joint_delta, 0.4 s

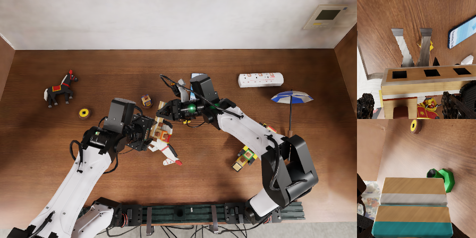R joints 28 101 67 -12 -49 35, 328 71 169, 6 88 -47, 28 -47 -84, 31. L joints -18 69 53 -43 19 -90, 267 106 168, 37 -46 -81, 81 -27 52, 61. Camera 14 29 860, 39 -2 -92, -2 -100 1

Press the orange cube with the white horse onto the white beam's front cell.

R495467476477528487469 L604526603357542675501
